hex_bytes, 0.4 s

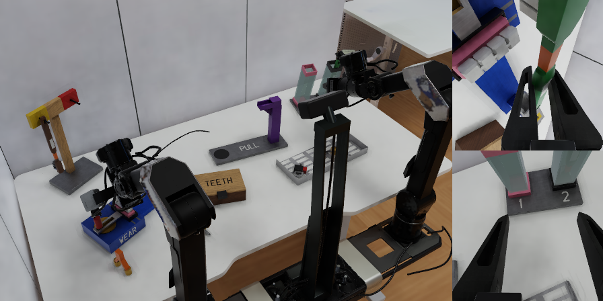R 324 755 1201, -18 49 85, 98 8 16, 59. L -277 810 817, -33 70 63, -39 -71 59, 15. Camera 922, -1 65 76, 100 1 0

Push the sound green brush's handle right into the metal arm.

91A8F48B78479DB77761F82F7C380E8118087F9FFF
